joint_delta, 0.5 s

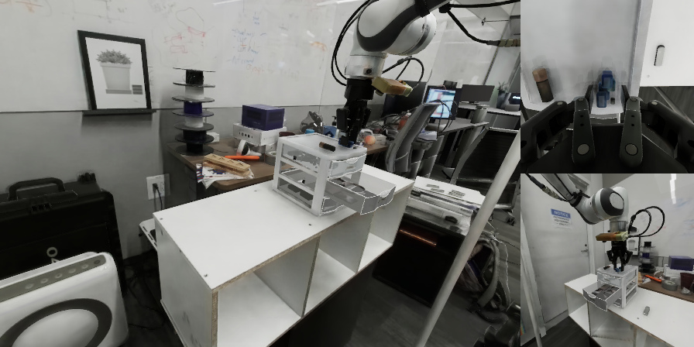R joints -18 24 9 -94 -5 118 -8, 658 -114 193, -1 0 -100, 1 -100 0, 40. Camera 272 529 359, 71 -60 -38, -62 -78 8

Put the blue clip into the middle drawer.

R502506499504499508510500
